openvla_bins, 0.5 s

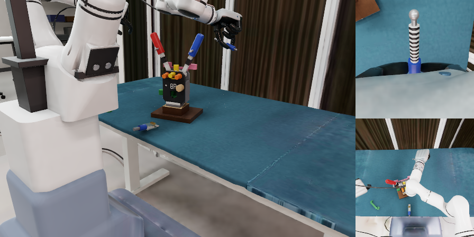R 196 -268 1028, 17 84 51, 72 -46 52, 15, tips -8 100 115, -25 113 146, -24 69 86, -40 74 73, -55 78 62. L -213 -346 1104, 30 65 70, 91 4 -42, 34, tips -12 93 123, 3 124 151, 10 72 83, 28 75 80, 45 79 71. Camera 377, 0 -94 -35

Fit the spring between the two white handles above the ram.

82 109 140 144 117 125 0 128 128 128 128 128 128 128 128 128 128 128 128 128 128 128 128 128 128 128 128 128 97 128 128 128 128 128 128 128 128 128 128 128 128 128 128 128
